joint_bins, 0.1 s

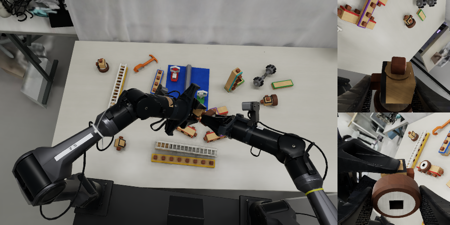R joints 17 62 -40 79 46 -42, 231 -69 313, 41 85 -34, 44 -51 -74, 51. L joints -43 84 -73 -30 43 -79, 247 -32 308, 26 -70 -67, 67 -37 65, 42. Camera -38 35 950, 39 3 -92, 11 -99 2

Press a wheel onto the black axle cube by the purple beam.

130 130 127 129 126 127 27 128 128 128 128 128 128 0
